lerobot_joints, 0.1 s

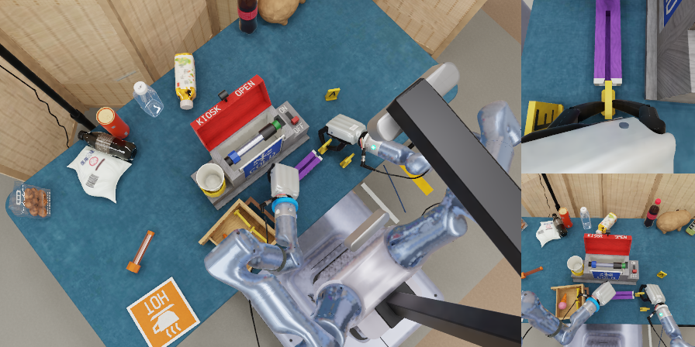R joints 14 -84 21 -106 -54 48 -33, 339 -208 34, -2 52 -86, 100 4 0, 6, tips -2 86 126, 1 117 132, -11 89 83, -29 88 79, -49 93 78. L joints -89 -97 5 -109 20 71 60, 330 -17 52, 1 0 -100, 64 -77 1, 21, tips 8 72 133, 10 117 139, 16 85 84, 33 86 78, 51 92 73. Camera 204 194 1292, 16 -15 -98, -66 -75 1
{"right_j1.pos": 14.1, "right_j2.pos": -84.5, "right_j3.pos": 21.1, "right_j4.pos": -106.0, "right_j5.pos": -54.3, "right_j6.pos": 47.8, "right_j7.pos": -32.9, "right_grip.pos": 6, "right_thumb_x.pos": -2.0, "right_thumb_y.pos": 85.5, "right_thumb_z.pos": 126.4, "right_index_x.pos": 0.6, "right_index_y.pos": 116.8, "right_index_z.pos": 132.1, "right_middle_x.pos": -11.3, "right_middle_y.pos": 89.3, "right_middle_z.pos": 82.7, "right_ring_x.pos": -29.5, "right_ring_y.pos": 88.4, "right_ring_z.pos": 79.5, "right_little_x.pos": -48.8, "right_little_y.pos": 93.4, "right_little_z.pos": 78.2, "left_j1.pos": -88.7, "left_j2.pos": -96.7, "left_j3.pos": 5.0, "left_j4.pos": -109.3, "left_j5.pos": 20.0, "left_j6.pos": 71.1, "left_j7.pos": 59.5, "left_grip.pos": 20, "left_thumb_x.pos": 7.6, "left_thumb_y.pos": 71.8, "left_thumb_z.pos": 132.8, "left_index_x.pos": 10.0, "left_index_y.pos": 117.3, "left_index_z.pos": 139.1, "left_middle_x.pos": 15.6, "left_middle_y.pos": 85.2, "left_middle_z.pos": 84.1, "left_ring_x.pos": 32.9, "left_ring_y.pos": 86.3, "left_ring_z.pos": 77.6, "left_little_x.pos": 51.3, "left_little_y.pos": 92.5, "left_little_z.pos": 73.4}

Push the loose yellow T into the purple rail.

{"right_j1.pos": 14.4, "right_j2.pos": -85.1, "right_j3.pos": 20.9, "right_j4.pos": -106.4, "right_j5.pos": -53.7, "right_j6.pos": 48.6, "right_j7.pos": -33.8, "right_grip.pos": 0, "right_thumb_x.pos": -2.0, "right_thumb_y.pos": 85.5, "right_thumb_z.pos": 126.5, "right_index_x.pos": 0.6, "right_index_y.pos": 116.6, "right_index_z.pos": 132.0, "right_middle_x.pos": -11.3, "right_middle_y.pos": 89.3, "right_middle_z.pos": 82.7, "right_ring_x.pos": -29.5, "right_ring_y.pos": 88.4, "right_ring_z.pos": 79.6, "right_little_x.pos": -48.8, "right_little_y.pos": 93.4, "right_little_z.pos": 78.2, "left_j1.pos": -88.7, "left_j2.pos": -96.8, "left_j3.pos": 5.1, "left_j4.pos": -109.2, "left_j5.pos": 20.0, "left_j6.pos": 70.9, "left_j7.pos": 59.5, "left_grip.pos": 0, "left_thumb_x.pos": 7.6, "left_thumb_y.pos": 71.7, "left_thumb_z.pos": 132.9, "left_index_x.pos": 10.0, "left_index_y.pos": 117.2, "left_index_z.pos": 139.0, "left_middle_x.pos": 15.6, "left_middle_y.pos": 85.2, "left_middle_z.pos": 84.1, "left_ring_x.pos": 33.0, "left_ring_y.pos": 86.2, "left_ring_z.pos": 77.7, "left_little_x.pos": 51.2, "left_little_y.pos": 92.5, "left_little_z.pos": 73.3}
